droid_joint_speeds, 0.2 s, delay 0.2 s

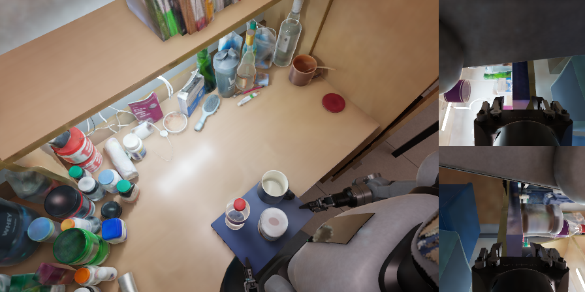R joints -108 45 9 85 -99 20 66, 142 -140 16, 47 88 0, 0 0 100, 52. L joints 108 -46 21 -88 65 24 -65, 141 113 16, 84 -54 0, 0 0 -100, 51. Camera 173 202 995, 31 -27 -91, -65 -76 0

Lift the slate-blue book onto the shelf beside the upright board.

[-0.01, -0.01, 0.00, 0.01, 0.00, -0.01, -0.01, 0.91, 0.07, -0.03, -0.08, -0.02, 0.04, -0.02, 0.04, 0.91]
